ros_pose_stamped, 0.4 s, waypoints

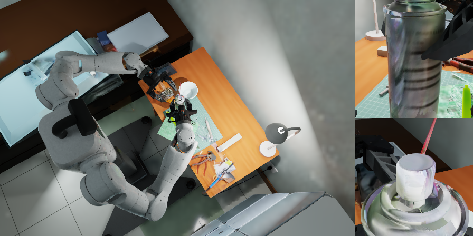R 445 31 163, 38 85 -37, 91 -41 0, 51. L 423 95 137, 32 -92 -23, -94 -33 0, 78. Camera 193 -372 1393, 15 26 -95, 86 -51 0
right_pose: {position: {x: 0.4447, y: 0.0307, z: 0.1626}, orientation: {x: -0.696, y: -0.449, z: -0.469, w: 0.306}}
right_gripper: {position: 0.0507}
left_pose: {position: {x: 0.4230, y: 0.0948, z: 0.1369}, orientation: {x: 0.640, y: -0.454, z: 0.504, w: 0.360}}
left_gripper: {position: 0.0780}

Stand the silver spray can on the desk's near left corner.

right_pose: {position: {x: 0.4447, y: 0.0308, z: 0.1630}, orientation: {x: -0.696, y: -0.449, z: -0.470, w: 0.306}}
right_gripper: {position: 0.0102}
left_pose: {position: {x: 0.4281, y: 0.0759, z: 0.1328}, orientation: {x: 0.641, y: -0.454, z: 0.504, w: 0.360}}
left_gripper: {position: 0.0788}
